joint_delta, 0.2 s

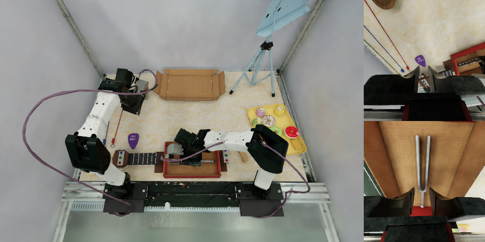R joints 63 99 60 -36 -7 -27, 140 -12 34, -2 29 -96, 100 0 -2, 41. L joints -8 90 86 -65 6 16, 330 256 188, 34 -15 -93, -42 -91 0, 24. Camera -162 0 960, 50 4 -87, 1 -100 -4

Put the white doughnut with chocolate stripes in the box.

R498434629319501500501 L500500500500500500501
